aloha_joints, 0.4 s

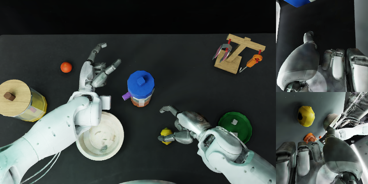R joints 15 -56 45 116 -94 -1 -19, 336 -77 75, -4 69 -72, -97 16 21, 82, tips -64 -45 200, -65 -144 200, -26 -72 102, -8 -80 92, 10 -87 83. L joints 63 -40 -2 81 0 -35 29, 568 89 153, 53 -84 8, 74 42 -53, 99, tips -59 43 194, -62 159 193, -23 77 100, -6 82 91, 13 89 80. Camera 243 18 951, 24 -1 -97, -3 -100 0
[1.101, -0.696, -0.042, 1.406, 0.007, -0.610, 0.500, 1.00, -0.059, 0.043, 0.194, -0.062, 0.159, 0.193, -0.023, 0.077, 0.100, -0.006, 0.082, 0.091, 0.013, 0.089, 0.080, 0.260, -0.978, 0.780, 2.030, -1.642, -0.026, -0.331, 0.86, -0.064, -0.045, 0.200, -0.065, -0.144, 0.200, -0.026, -0.072, 0.102, -0.008, -0.080, 0.092, 0.010, -0.087, 0.083]

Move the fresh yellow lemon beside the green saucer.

[1.101, -0.696, -0.042, 1.406, 0.007, -0.610, 0.500, 1.00, -0.059, 0.043, 0.194, -0.062, 0.159, 0.193, -0.023, 0.077, 0.100, -0.006, 0.082, 0.091, 0.013, 0.089, 0.080, 0.136, -0.954, 0.826, 2.126, -2.032, 0.079, -0.428, 0.86, -0.064, -0.045, 0.200, -0.065, -0.144, 0.200, -0.026, -0.072, 0.102, -0.008, -0.080, 0.092, 0.010, -0.087, 0.083]
